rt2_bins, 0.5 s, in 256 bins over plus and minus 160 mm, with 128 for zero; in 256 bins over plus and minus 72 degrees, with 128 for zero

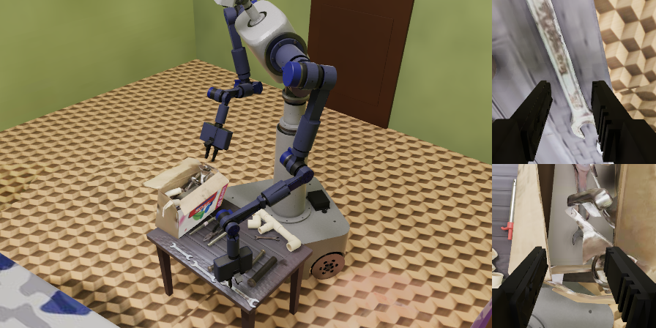R 377 13 289, 36 26 -90, 58 -82 0, 34. L 406 553 47, 0 0 -100, 97 25 1, 24. Base. Head 0 75. Camera 673 1685 1408, -22 -79 -56, -96 27 0

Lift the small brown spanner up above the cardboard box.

0 128 128 128 128 128 128 150 103 99 144 129 128 54 195 128 128 128 128 128
